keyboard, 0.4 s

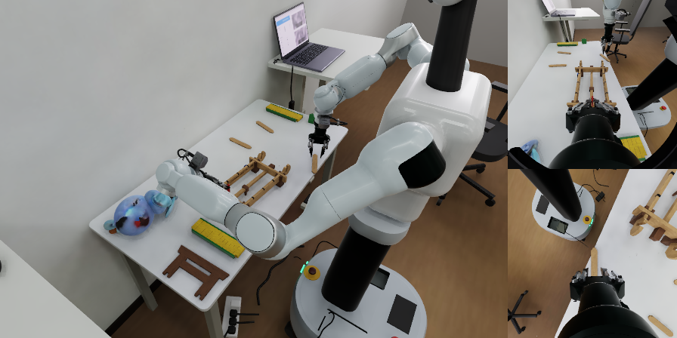R 284 913 1098, 0 100 0, -99 0 17, 41. L -104 827 815, 45 72 53, 76 1 -65, 6. Camera 962, 0 67 74, 100 0 0

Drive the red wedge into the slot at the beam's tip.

L> f12 w1 x6
